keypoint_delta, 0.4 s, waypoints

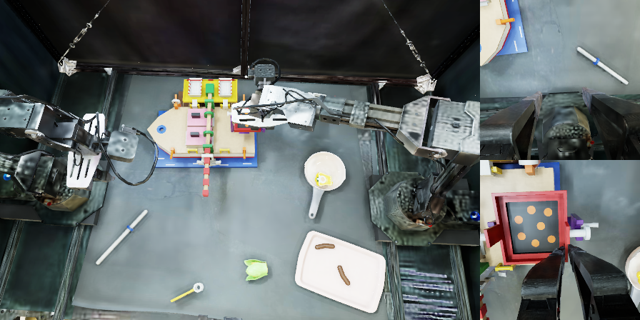R 58 753 383, -1 96 26, 100 1 0, 3. L -282 663 233, 17 99 -1, -6 0 -100, 45. Camera 899, 0 94 35, 100 0 0

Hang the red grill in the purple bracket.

R501507500507500498498499498 L500500500500500496500500504
